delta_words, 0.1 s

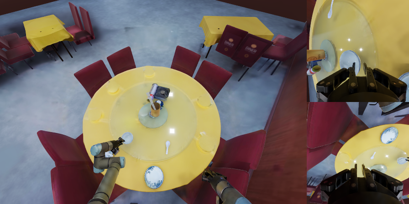R 330 818 39, 2 89 46, -100 0 5, 19. L -290 1134 292, 38 84 39, -57 54 -61, 31. Camera 1224, 0 83 55, 100 0 0

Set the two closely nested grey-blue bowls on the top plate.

R open 1 L right 2 down 4 away 3 tipaway 0 open 1
